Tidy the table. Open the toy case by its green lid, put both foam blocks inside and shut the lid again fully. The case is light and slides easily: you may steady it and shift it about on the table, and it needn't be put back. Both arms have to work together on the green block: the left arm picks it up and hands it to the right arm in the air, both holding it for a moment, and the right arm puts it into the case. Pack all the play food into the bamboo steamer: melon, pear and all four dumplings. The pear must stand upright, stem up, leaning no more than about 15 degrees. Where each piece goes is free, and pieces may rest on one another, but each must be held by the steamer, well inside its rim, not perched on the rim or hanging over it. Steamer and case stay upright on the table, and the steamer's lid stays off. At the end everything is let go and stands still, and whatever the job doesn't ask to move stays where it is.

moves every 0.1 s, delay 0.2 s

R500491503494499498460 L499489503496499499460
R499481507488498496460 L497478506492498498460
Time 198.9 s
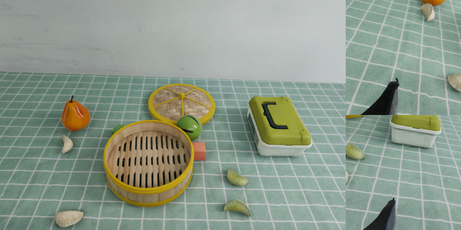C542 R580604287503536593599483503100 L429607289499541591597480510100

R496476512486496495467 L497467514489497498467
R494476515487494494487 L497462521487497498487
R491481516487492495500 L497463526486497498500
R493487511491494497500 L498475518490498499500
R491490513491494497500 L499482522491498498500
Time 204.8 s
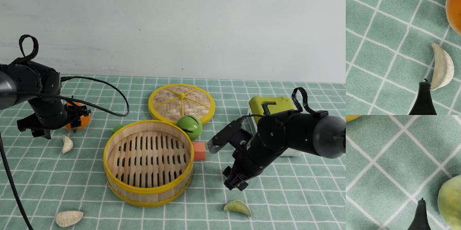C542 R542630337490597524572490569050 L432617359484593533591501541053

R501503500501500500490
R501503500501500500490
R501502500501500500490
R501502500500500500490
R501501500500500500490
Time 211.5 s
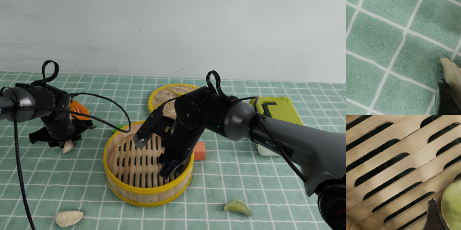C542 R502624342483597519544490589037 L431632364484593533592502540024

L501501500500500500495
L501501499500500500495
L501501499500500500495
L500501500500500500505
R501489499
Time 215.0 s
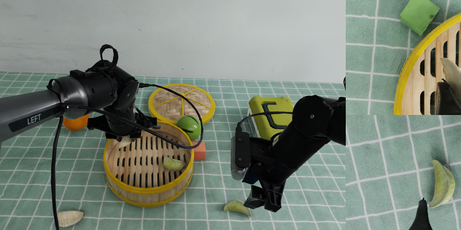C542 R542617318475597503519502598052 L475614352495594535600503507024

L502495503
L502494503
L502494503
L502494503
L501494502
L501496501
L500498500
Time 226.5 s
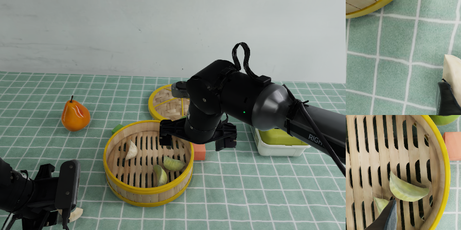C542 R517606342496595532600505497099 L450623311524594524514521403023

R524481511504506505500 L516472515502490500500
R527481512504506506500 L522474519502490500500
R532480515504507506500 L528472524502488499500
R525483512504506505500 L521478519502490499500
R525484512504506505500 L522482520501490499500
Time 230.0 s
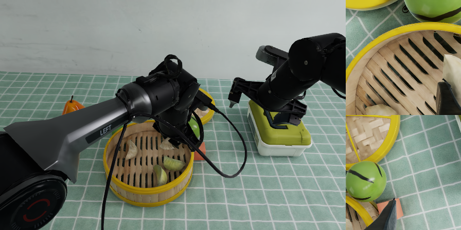C542 R548594357491589546593523473099 L502613352499594533573523436023

L500493501
L500495501
L500497500
hold
hold
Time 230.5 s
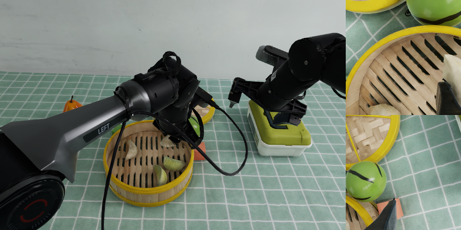C542 R548594357491589546593523473099 L502611352500594535573523436023

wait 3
L500510501499499501500
L500518502
L500527503
L501535504498499501500
L502533504
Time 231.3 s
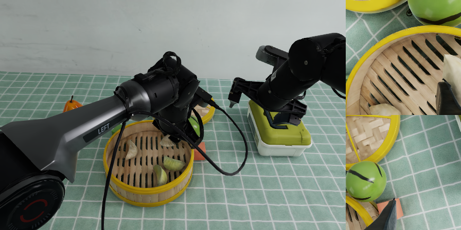C542 R548594357491589546593523473099 L502613352499594535574524437023

L501528503
L500521503
L500518503
L500514502500500500516
L500511502500500500516
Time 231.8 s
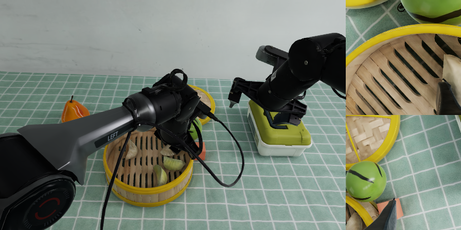C542 R548594357491589546593523473099 L503621353499594533573524436023

L500509501500500500509
L500509501
L500509501
L499509501
L499507501
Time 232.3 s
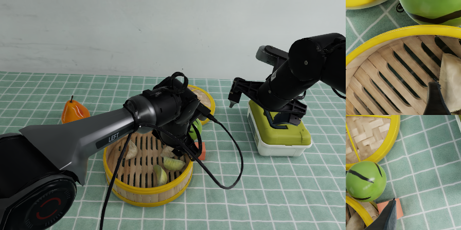C542 R548594357491589546593523473099 L503622353499594534573524436038

L500505500
L500491499
L500477498
L496464499501500497500
L494453499502501495500
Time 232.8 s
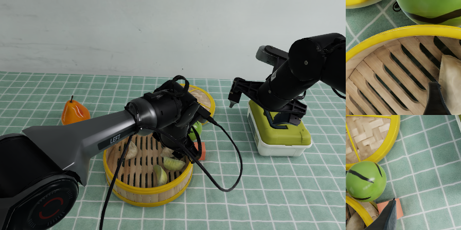C542 R548594357491589546593523473099 L503622353499594534574524437038

L493450499503502494500
L486452501503502493500
L478457501503502493500
L472460502502503492500
L479473500501502494500
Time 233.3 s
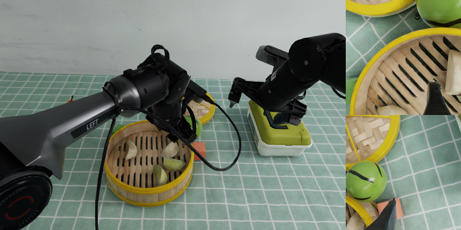C542 R548594357491589546593523473099 L497605355506592538574521437038

L477480502502503494540
L472483504502503493540
L467482505503504492540
L474484505503503493527
R492501503500500502500 L473487505504502493514
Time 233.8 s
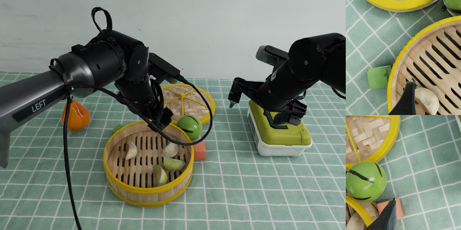C542 R548594357491589546593523473099 L484598357514591539574516435091

R485501505499499504500 L470490506504503492500
R478502507499499506500 L466491507504503491500
R481505505498499504500 L473491506504503493500
R474513506498498506500 L473493506504503493500
R466518509498497508500 L470495507504503493500
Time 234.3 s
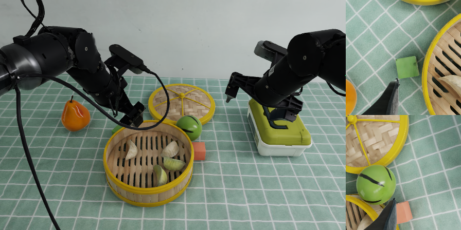C542 R544593359487587547592528473099 L470597360522588541574512434099

R459521511498497510500 L465496508504503492500
R466517509498497508500 L473495506504503493500
R467518510499497508500 L474496506504503493500
R466521511499497509500 L471498507505503492500
R461525513499496511500 L466499508505503492500
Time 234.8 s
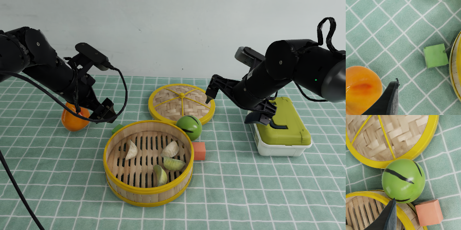C542 R533599363476586545589537475099 L457598363530586542573508433099

R468521509499497508500 L473499507504502494500
R474522508500497506500 L474503507504503493500
R477524509500498505500 L472507507503503492500
R477528510500498506500 L468510507503504492500
R482523507499498504500 L476508504502503493500
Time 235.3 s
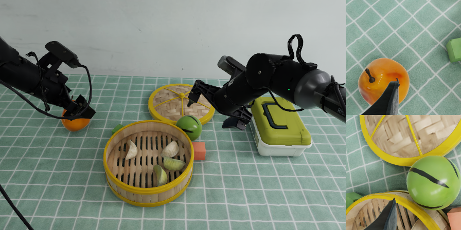C542 R522608368465583544585548477099 L442599368538579547573505432099

R485523506500498503500 L477508504502504493500
R487522506 L475508506503505492500
R487525508 L471510508504505491500
R489521505 L479505507504504493500
R489522505 L484505507504504493500
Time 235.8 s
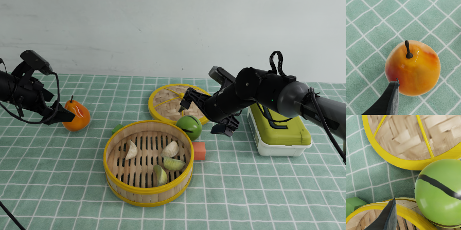C542 R518617371462582543583551478099 L428607370545575548572501431099

R488524506 L486507507504504493500
R489522506 L493503505503503494500
R490520504 L497498503502503496500
R492513502499499500495 L503493502502502497500
R494508501500499500495 L505491502502502497500
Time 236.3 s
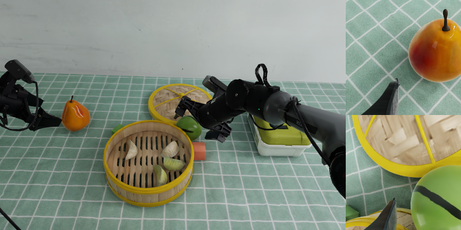C542 R516624373462582543583551478098 L422611372549572548571499429099

R495505500500499500490 L505491501502502497500
R495505499500499500490 L505492501502502497500
R495505499499499500490 L504493501501502498500
R496505499499499500490 L502495501
R496505498499500500490 L501498500
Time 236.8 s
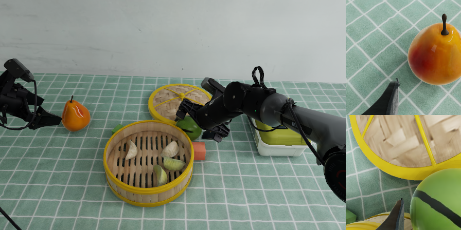C542 R515624374461581543583551478083 L423610373552571549570498429099

R498504498499500500490
R499502498500500500490
R499502499500500500490
R499502499500500500490
R500502498499500500495
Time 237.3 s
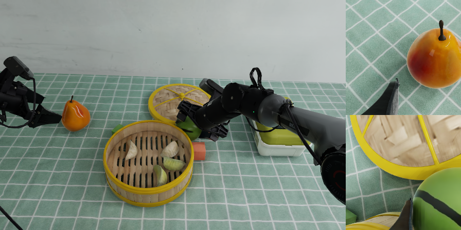C542 R514625374461581543583551479072 L423609373552570549570498428099

R500502498499500499495
R500502498499500500495
R500501498499500500505
hold
R500501499
R500490498
R500478498500501500500
R498464498499503500500
R496451499501505500500
